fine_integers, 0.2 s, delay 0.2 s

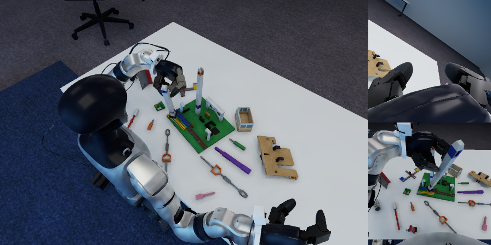R 182 -468 261, 100 -4 -6, 0 -82 57, 47, tips -15 56 130, -16 112 128, -49 43 59. L 215 -2 275, -77 -55 -32, 53 -83 18, 16, tips 6 70 125, 7 93 131, 46 40 57. Camera -106 -358 794, 43 39 -81, 67 -74 0
18212,-46794,26063,19310,5627,18055,4711,-1452,5557,13041,-1645,11200,12807,-4906,4303,5939,21502,-228,27546,21797,4836,-14787,1570,572,7040,12463,712,9310,13101,4572,4002,5739

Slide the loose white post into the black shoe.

20409,-45125,26035,19403,6750,18490,4468,-1460,5505,13046,-1658,11250,12811,-4906,4303,5939,21513,-231,27528,21809,4842,-14797,0,574,7036,12460,721,9346,13115,4571,4002,5738
